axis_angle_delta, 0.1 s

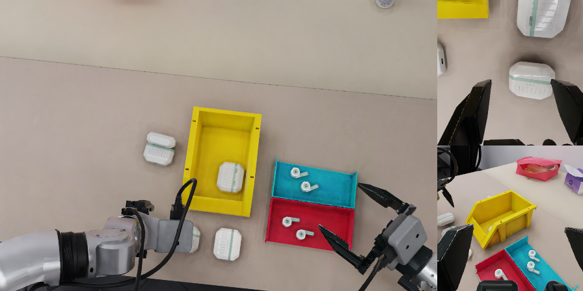R 281 -145 200, 55 81 -22, 82 -57 -1, 81. L 232 155 58, 26 -7 -96, -97 -6 -25, 54. Camera 107 15 1005, 29 4 -96, 15 -99 0

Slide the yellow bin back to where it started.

right position: 0.0 0.0 0.0; rotation: -0.16 0.91 0.37 0.1; gripper: 8.2
left position: 1.1 -3.4 0.3; rotation: -0.44 -0.85 -0.27 11.2; gripper: 4.3
